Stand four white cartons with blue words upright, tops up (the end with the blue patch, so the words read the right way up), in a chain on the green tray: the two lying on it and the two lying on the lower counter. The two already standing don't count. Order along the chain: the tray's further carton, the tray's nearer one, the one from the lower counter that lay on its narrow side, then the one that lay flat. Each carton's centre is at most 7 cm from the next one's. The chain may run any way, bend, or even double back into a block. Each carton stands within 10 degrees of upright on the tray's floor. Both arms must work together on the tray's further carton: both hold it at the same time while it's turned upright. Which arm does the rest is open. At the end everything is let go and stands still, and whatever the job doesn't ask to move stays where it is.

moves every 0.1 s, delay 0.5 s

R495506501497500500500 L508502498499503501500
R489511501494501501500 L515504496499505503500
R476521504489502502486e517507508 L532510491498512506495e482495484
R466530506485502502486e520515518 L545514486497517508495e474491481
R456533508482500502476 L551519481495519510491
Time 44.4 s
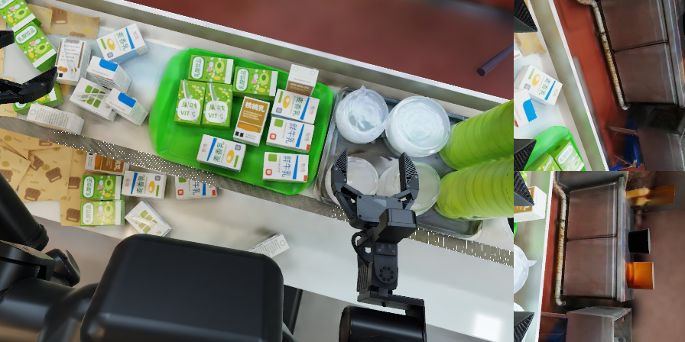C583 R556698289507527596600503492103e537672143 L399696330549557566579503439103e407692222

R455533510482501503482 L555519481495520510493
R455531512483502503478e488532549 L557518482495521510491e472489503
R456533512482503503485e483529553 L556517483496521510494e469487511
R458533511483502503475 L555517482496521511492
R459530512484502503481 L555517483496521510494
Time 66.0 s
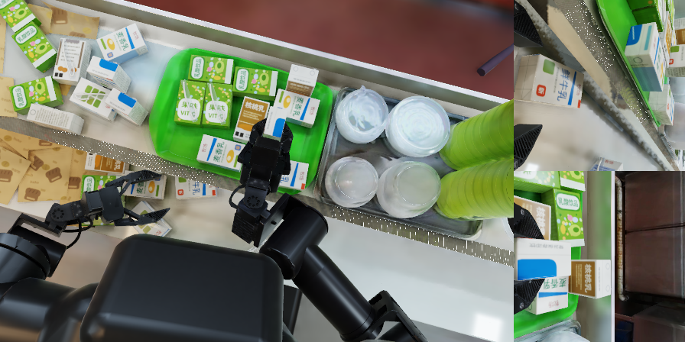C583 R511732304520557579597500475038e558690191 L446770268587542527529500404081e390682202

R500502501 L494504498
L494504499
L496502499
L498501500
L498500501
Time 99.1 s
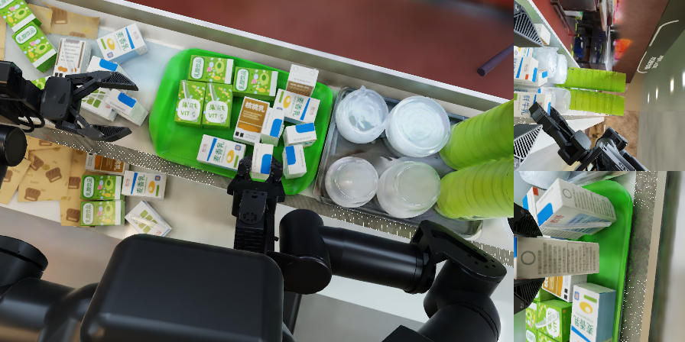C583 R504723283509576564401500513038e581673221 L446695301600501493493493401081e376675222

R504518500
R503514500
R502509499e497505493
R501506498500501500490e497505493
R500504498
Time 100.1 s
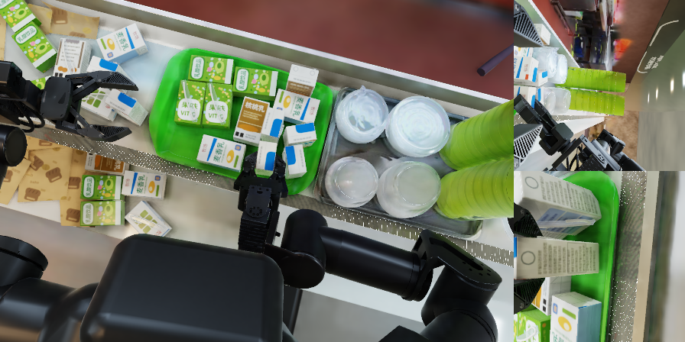C583 R506735286510576565401500515038e581675218 L446695301600501493493493401081e376675222

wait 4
R499499500500500500514
R499499499500500500512
R499498498500500500510
R500499498
R500495494
R500491490
R498478480499498500500
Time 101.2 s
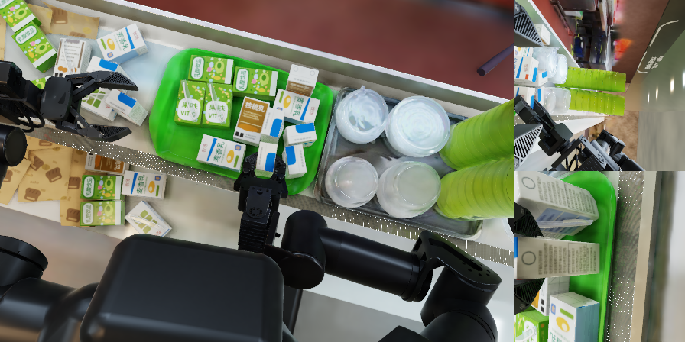C583 R506735285510576565401500515046e581675217 L446695301600501493493493401081e376675222

R497468472499497500500
R501457473499488500500
R506450476500480500500e535468491
R511457488502483499500e532468491
R509471494501489499500
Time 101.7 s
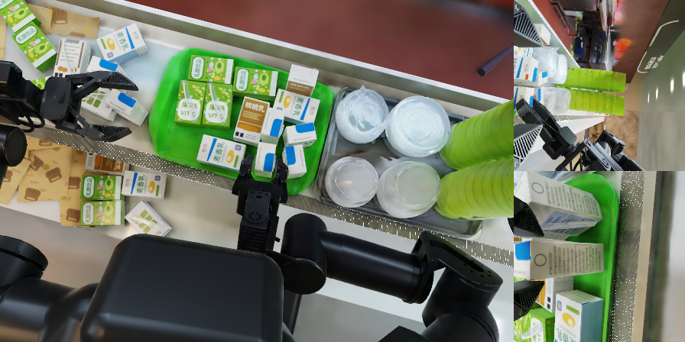C583 R506730281510576565401500515049e583673216 L446695301600501493493493401081e376675222

R506486498500494499500
R503494501
hold
hold
hold
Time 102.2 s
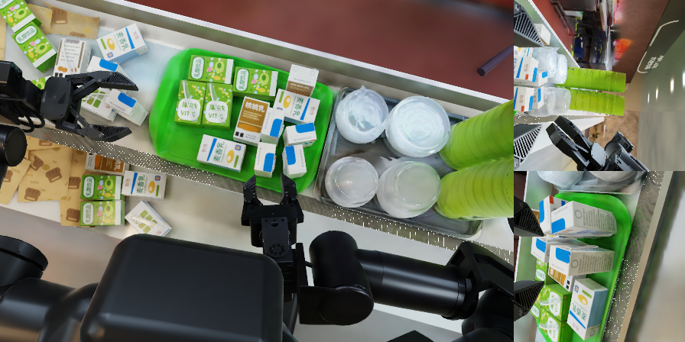C583 R507711270494576564400500490049e593664213 L446695301600501493493493401081e376675222

hold
hold
hold
hold
hold
hold
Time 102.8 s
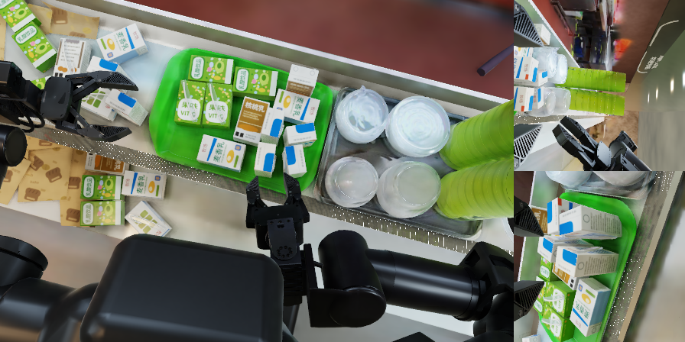C583 R508709271493576565401500489049e596661214 L446695301600501493493493401081e376675222

hold
hold
hold
hold
hold
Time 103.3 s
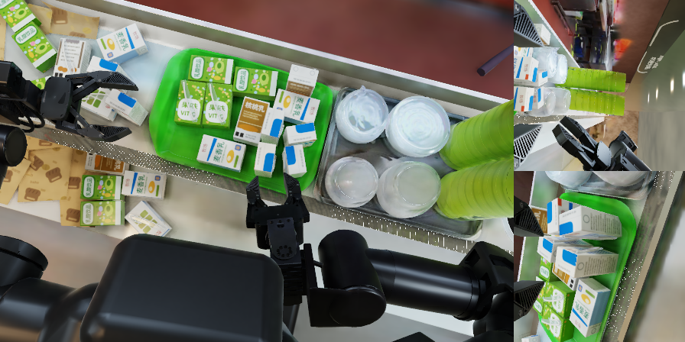C583 R508709271493576565401500489049e596661214 L446695301600501493493493401081e376675222

done
